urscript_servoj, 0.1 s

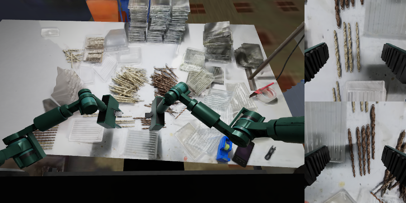R joints -70 102 63 -64 11 75 -44, 341 11 103, 1 27 -96, 100 -4 0, 80. L joints 64 79 -42 -83 -36 79 34, 349 194 105, -2 -27 -96, -100 5 0, 80. Torso joints 39. Base. Camera 59 1 898, 46 0 -89, -1 -100 -1
servoj([-1.2202, 1.7785, 1.0930, -1.1090, 0.1905, 1.3017, -0.7757]) # right
rq_move(0) # right
servoj([1.1125, 1.3799, -0.7395, -1.4415, -0.6246, 1.3846, 0.5921]) # left
rq_move(0) # left
set_torso([0.039])
set_base([0.000, 0.000, 0.0000])

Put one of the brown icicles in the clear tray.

servoj([-1.2201, 1.7785, 1.0930, -1.1070, 0.1905, 1.3015, -0.7757]) # right
servoj([1.1125, 1.3799, -0.7395, -1.4398, -0.6245, 1.3846, 0.5921]) # left
set_torso([0.029])
set_base([0.000, 0.000, 0.0001])
